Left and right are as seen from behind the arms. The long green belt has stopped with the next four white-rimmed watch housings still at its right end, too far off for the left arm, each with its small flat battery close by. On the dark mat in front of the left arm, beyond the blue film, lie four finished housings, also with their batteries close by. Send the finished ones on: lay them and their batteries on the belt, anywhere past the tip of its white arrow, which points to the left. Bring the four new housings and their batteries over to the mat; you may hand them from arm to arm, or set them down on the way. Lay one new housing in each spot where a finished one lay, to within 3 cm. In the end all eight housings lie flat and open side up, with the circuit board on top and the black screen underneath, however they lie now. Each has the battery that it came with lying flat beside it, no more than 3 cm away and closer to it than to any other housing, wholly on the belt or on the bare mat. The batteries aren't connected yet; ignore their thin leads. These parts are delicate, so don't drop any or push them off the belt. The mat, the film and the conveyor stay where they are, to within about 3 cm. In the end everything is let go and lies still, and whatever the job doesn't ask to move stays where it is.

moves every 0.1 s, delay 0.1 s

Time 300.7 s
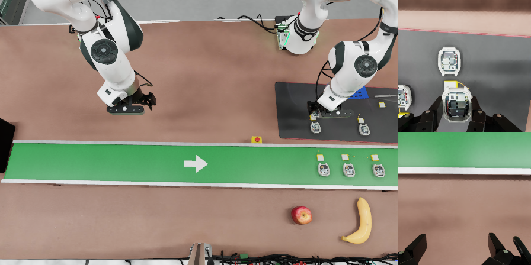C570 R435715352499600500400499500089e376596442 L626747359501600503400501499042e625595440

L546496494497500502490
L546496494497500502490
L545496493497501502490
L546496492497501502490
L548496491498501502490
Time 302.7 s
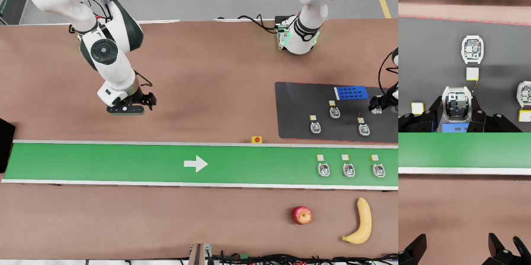C570 R435715352499600500400499500089e376596442 L693745362499600500400499498042e640599434

L555517489
L552523489
L547527489
L540528489
L530531489
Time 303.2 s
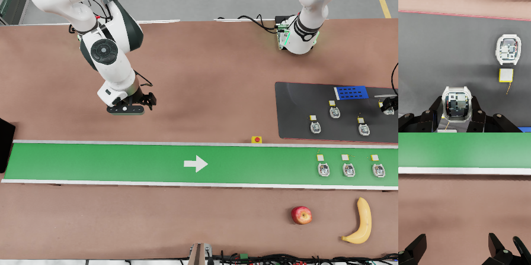C570 R435715352499600500400499500089e376596442 L708749362499600501400499498042e646603427

L522530488
L516528487
L513524487
L512521489
L511519491
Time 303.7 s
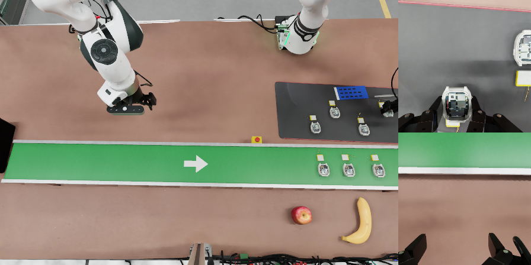C570 R435715352499600500400499500089e376596442 L712756362499600502400499498042e650607421

L511517493
L511516493
L510516495
L510515496
L509514495
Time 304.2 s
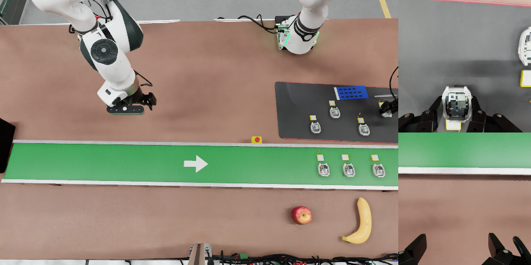C570 R435715352499600500400499500089e376596442 L712758363499600502400499498042e651609420

L508512494
L507511493
L507511493497501500490
L507511493
L507511493
L506510495
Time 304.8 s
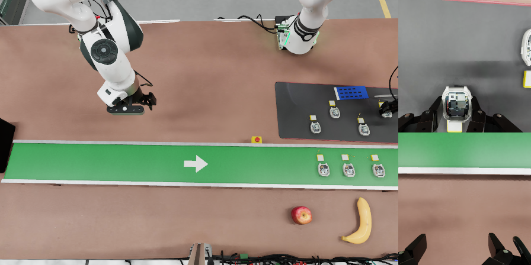C570 R435715352499600500400499500089e376596442 L713760363499600501400499499042e652609420

L505507496
L505503495
L504500495
L502498496
L500498498
